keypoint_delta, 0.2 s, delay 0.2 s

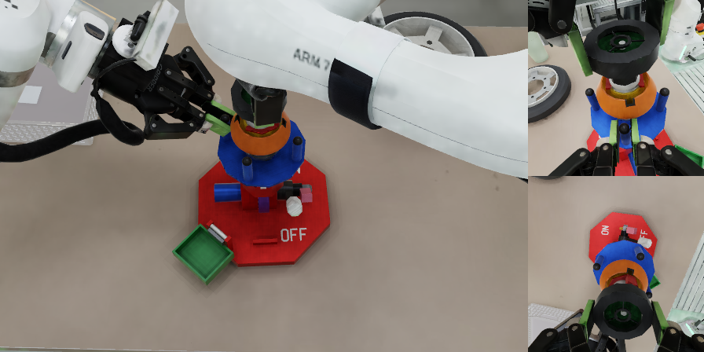R -11 571 408, 0 100 0, 16 0 -99, 63. L -56 645 424, 83 50 -24, -28 0 -96, 13. Camera 861, -1 88 47, 100 1 0

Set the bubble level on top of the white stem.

R501501499512500462487500538 L500501499502499510496499486
